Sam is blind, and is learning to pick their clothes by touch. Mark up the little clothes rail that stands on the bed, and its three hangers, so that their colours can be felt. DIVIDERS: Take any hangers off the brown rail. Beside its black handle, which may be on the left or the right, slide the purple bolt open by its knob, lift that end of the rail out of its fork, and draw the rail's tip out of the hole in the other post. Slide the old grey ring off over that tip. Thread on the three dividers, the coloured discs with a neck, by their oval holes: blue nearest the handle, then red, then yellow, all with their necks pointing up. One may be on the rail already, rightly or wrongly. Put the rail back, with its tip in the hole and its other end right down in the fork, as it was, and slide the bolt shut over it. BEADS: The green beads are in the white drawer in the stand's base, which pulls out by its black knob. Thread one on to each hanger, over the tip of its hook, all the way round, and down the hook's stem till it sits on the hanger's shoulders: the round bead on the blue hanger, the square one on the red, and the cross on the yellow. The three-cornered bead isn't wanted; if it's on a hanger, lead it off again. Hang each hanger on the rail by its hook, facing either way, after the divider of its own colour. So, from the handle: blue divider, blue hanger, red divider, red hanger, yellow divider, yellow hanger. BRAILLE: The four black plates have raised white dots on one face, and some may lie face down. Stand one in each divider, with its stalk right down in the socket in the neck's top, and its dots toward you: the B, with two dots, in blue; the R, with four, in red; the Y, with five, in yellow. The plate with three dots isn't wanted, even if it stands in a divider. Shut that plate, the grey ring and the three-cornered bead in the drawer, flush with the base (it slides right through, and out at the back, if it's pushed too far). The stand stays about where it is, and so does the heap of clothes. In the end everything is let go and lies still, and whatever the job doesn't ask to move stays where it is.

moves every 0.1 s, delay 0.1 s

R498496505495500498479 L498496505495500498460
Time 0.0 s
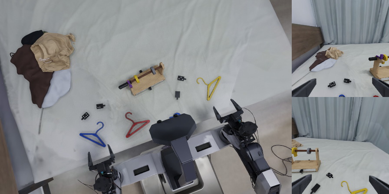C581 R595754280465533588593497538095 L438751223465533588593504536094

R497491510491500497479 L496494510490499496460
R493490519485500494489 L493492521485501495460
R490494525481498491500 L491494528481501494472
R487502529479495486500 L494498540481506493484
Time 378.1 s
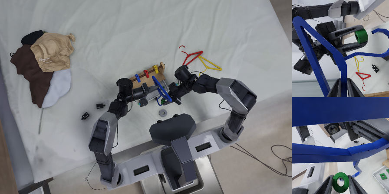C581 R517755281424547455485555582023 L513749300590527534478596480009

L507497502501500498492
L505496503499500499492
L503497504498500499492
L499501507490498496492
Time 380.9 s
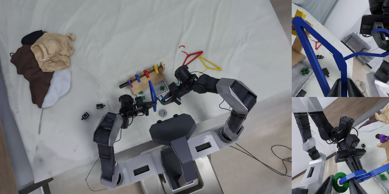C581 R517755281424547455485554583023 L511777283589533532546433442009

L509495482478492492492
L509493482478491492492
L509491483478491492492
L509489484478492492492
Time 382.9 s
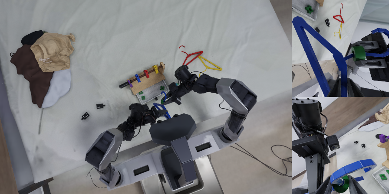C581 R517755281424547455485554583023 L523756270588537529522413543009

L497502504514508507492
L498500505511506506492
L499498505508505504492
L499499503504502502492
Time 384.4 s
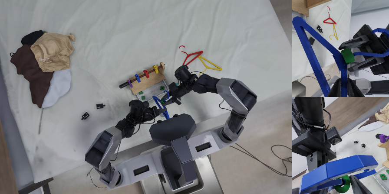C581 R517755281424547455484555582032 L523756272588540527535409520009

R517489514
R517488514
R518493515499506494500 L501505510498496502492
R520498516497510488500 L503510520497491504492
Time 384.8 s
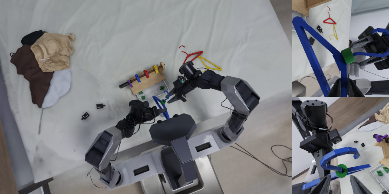C581 R523752284425548455486556582032 L522756272587540528535409521009

R518504515495515481500 L504517531495486506492
R515509513493519476500 L505522536493482507492
R512512511493521477500 L505524537494480506492
R510515510494521478500 L504526536494480506492
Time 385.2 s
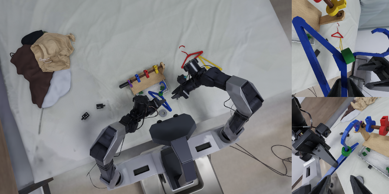C581 R530755291432566467523562575032 L522762286574550545536414536008

R503521505495520482500 L503523530495483505492
R495527502496518485500 L503519523496486503492
R490526496498509492500 L504512511498493502492
R486524492 L504506502
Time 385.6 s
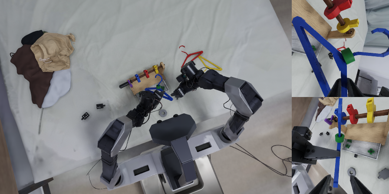C581 R531763294442579480557557560032 L521769298559557558530418549008

R488520492 L504502499
R490517493 L503500499
R495510496500499499467 L502500499
R499505498500499499467 L502500499
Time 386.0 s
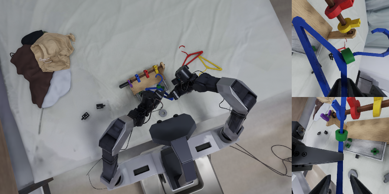C581 R527770292443580480558556559025 L522770298558557558530418549008

R500502499500500500481
R501501500500500500492
R501501500500500499492
R501501500500500499492
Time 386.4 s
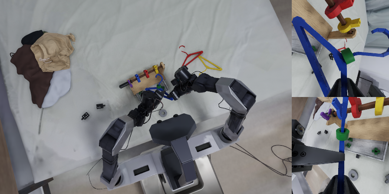C581 R526770291443579480557556559009 L522770298558557558531419549009

hold
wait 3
L500500500500500500514
L500499500500500500513
L500499501500500500509
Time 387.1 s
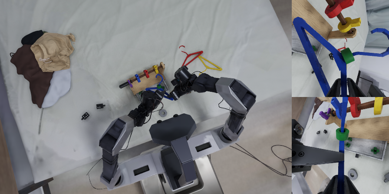C581 R527771291444580480558555559009 L523770298558557558531419549015

R499499500
R499498499
R499498500 L499501500
L493497495
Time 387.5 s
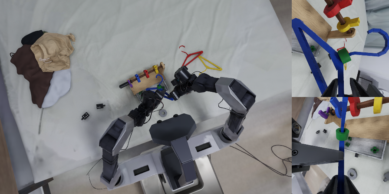C581 R527771291444580480558555559009 L523769298558557558530418549020

L488493489
L484485484
L481480483
R493515501506502496492 L469481484503501504500
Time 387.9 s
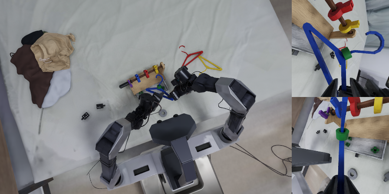C581 R527771291444580480558556559009 L519766293558557558531419550020

R486530501512503492492 L458485486505503509500
R477546494520506489492 L446495491507504515500
R470554491527509487492 L441503494510505519500
R470546480530511491492 L439509493509506521500
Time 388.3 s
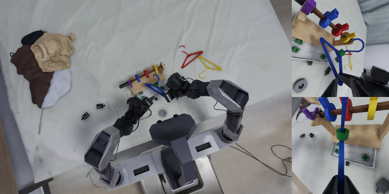C581 R520782295453588508570532563009 L503763288553561559548421539020

R473538474531513495492 L439512491508507522500
R481528469530514500492 L448509492506505518500
R486522470530516504492 L458508491504504515500
R485525493516508502492 L477504495502502508500
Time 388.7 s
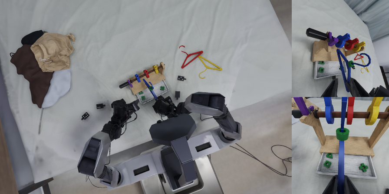C581 R511793290465574557586502550009 L482768285541568561572435523020

R481530518503500500492 L490501498
R485522535 L498501499
R490516532 L499501499
R495510516
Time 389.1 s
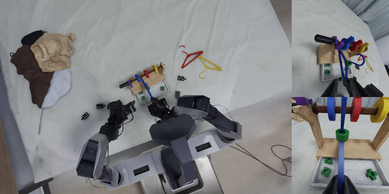C581 R505802295466568564588499548009 L478768284539569561575438522020

R499505506
R500502502
hold
hold
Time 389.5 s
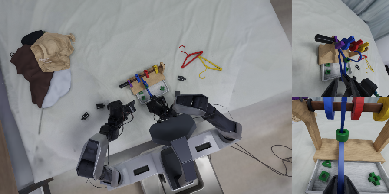C581 R504804297466569564588499547009 L478768284539569561575438522020

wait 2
R497500507
R494500513
R491501520
R489502524
R489508524
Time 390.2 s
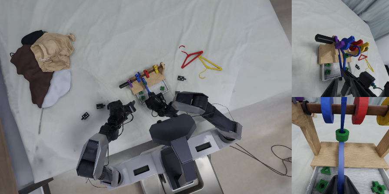C581 R500803303466568565588499548009 L478768284539569561575438522020

R491513522
R495517513
R499518507
R499515502
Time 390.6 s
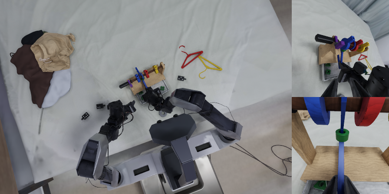C581 R497807311466568565588500547009 L478768284539569561575438522020

R499511502
R499506501
R500502500
hold
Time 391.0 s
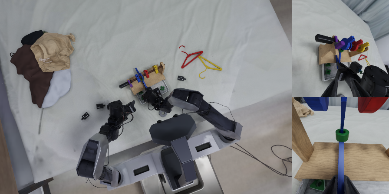C581 R497811311466568565588499547009 L478768284539569561575438522020

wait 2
R500500500500500500518
R500500500500500500518
R500500500500500500513
hold
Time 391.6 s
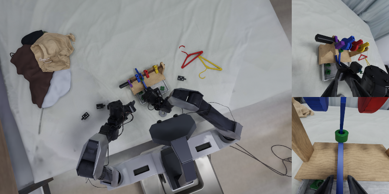C581 R497811311466568565588499547024 L478768284539569561575438522020

hold
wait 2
R503494493
R506488486
R507483483
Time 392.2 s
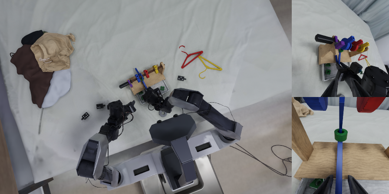C581 R498811310467569565588498547025 L478768284539569561575438522020

R505481483
R509474488498502500500 L503509505496497502517
R513466492497503500500 L505517509492493503517
R527460511494509500500 L513529512488491506508
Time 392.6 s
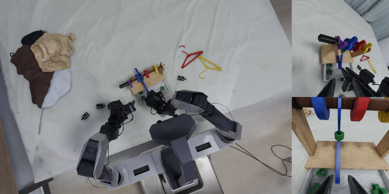C581 R502804305469570564589498545025 L478770285535572560575440528032

R540461526490515500500 L516536511485490509500
R547469542489519499500 L521540509485491511500
R548477550490521498500 L522541507486490512500
R548486552489522498500 L525542504488490515500
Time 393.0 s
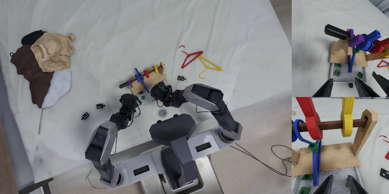C581 R517793314483580557596501527025 L481782290514585551575457551036

R548492551489523498500 L526542502490491517500
R548497552489524498500 L529540498493493518500
R547501551489524498500 L528537496495494520500
R548508551489524499500 L529534494499495520500
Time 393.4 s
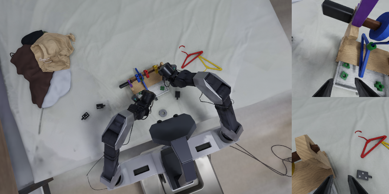C581 R535789333501589546600501496025 L488795291484589542572481567036

R549514549489524499500 L531533493502497520500
R548523546490523499500 L528535492503499518500
R546531544491522499500 L525538493504501517500
R536540532493516498500 L513530495502501510500
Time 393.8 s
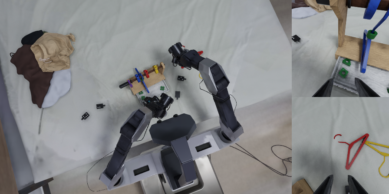C581 R552793352512594531594500465025 L497805291458579546570496571036

R526546522495511498500 L504522497499501503500
R513536507495505499500 L499509501
R506522501497501499500 L497505503
R503509499 L499503502
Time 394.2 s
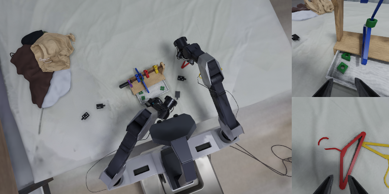C581 R561807359517596523588496453025 L499811290454576547570499571036

R501502500
L500502499
L500502499
hold
R502506502 L496506504
R502512504501501499500 L491510508
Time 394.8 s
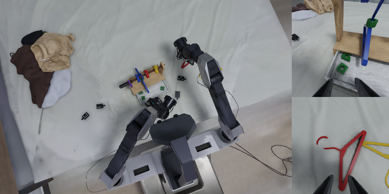C581 R561808360517596523588496453025 L499812291455576547571498571036

R504522505501501498500 L484517512
R505529504500501497500 L481522514499499501500
R507532504 L484522511
R507532504 L489520508
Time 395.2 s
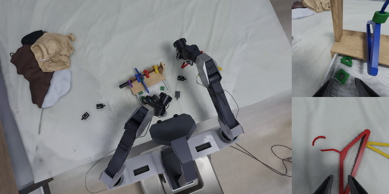C581 R562815362519595524588495453025 L494818296454576546571499571036

R505525503 L495514505
R504519502 L498510502
R501512502 L500505500
R501509502
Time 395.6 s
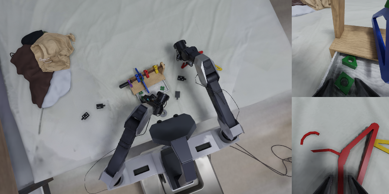C581 R564824363520595524588493452025 L491823297454576546570500571036

R501505501
R500503500
R500501500500500500475 L500501500500500500463
R500501500500500500475 L500501500500500500463
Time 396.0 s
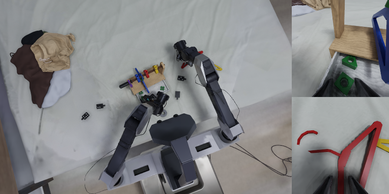C581 R564825363520595524588493452018 L491823298454576546570500571033

R500501500500500500488 L500501499500500500471
R500501500500500500492 L500501499500500500471
R500501500500500500492 L500501500500500500471
R500501500500500500492
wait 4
L500493499
L500485498
L501477500
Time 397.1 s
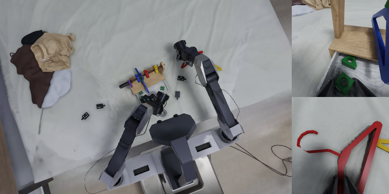C581 R564825364520595524588493452009 L491822297453576546570500571029

L501473503
R497484497498496501492 L507471501500502498490
R494468494497492501492 L511471498497505496490
R489445491496481504492 L515467501493510492490
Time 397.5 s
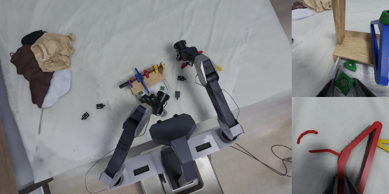C581 R564824362519596522589492456009 L492816296455578544572502570029

R483428491496471506492 L515462506491514490490
R480422487498466508492 L513459509492516489490
R477425484499464509492 L513459510493516488490
R479431480500463509492 L511460508494516488490
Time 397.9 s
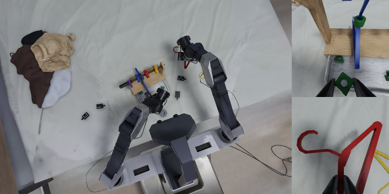C581 R558802357503598518600498499009 L499806295476589538586501551029

R479437479501462509492 L509461507495517487490
R480441477503462509492 L509461506497517487490
R480444477505463510491 L508459506498517488490
R481447476506463511491 L508458504499518488490
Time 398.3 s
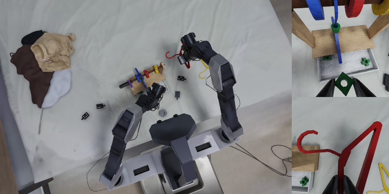C581 R550781348481597514584509553009 L504794296502595531596490527029

R481448476508463511491 L508458503501518487490
R482450476510464511491 L507458501502517487490
R482450475511464512491 L506457501503517487490
R484452475513465512491 L505456500505517487490
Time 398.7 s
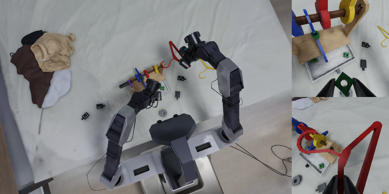C581 R542764339460591508541511590009 L509781296527593525596472499029

R484453474514466512491 L504455499507517487490
R485453474515466513491 L503454497508517487490
R486455474516466514491 L503454497508516487490
R487456475518468515491 L502454496509516487490
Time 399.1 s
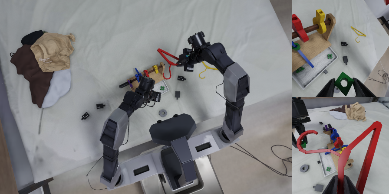C581 R536748329443582499490494599009 L513766294551584520585456472029

R487457475518469515491 L502455495511516487490
R488458474520470516491 L501455494512515487490
R488459475521471516491 L500454493512514487490
R489460475522471517491 L499454492513513487490
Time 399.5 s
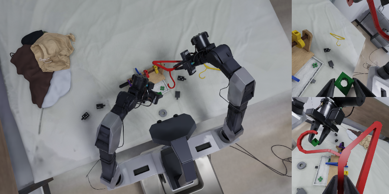C581 R530733320429569490452462579009 L516751291570570515565446446029

R489461475522472518491 L499454491514513487490
R490464477522474519491 L499455491515513488490
R489464477523474520491 L499456490515512488490
R487468479524476520491 L502456490515512487490
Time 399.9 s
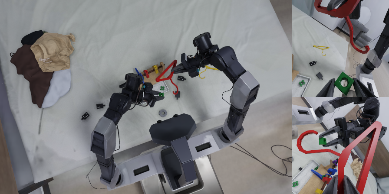C581 R526720311419554479442428538009 L517735287584552510541448425029

R485471480524477521491 L504456490516512487490
R482481481519482518491 L509466496512508491490
R479490483514487514491 L513475500506504495490
R488496488507493507491 L511486500503502497490
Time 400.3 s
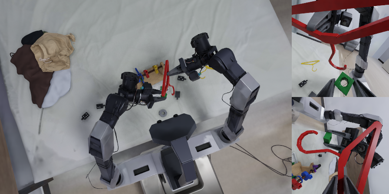C581 R519712305414540469459409497009 L519722285592538506523458412029

R497496493502497502491 L505495498
R501496496 L501498498
R501496496 L500497498
R501496497 L500496498
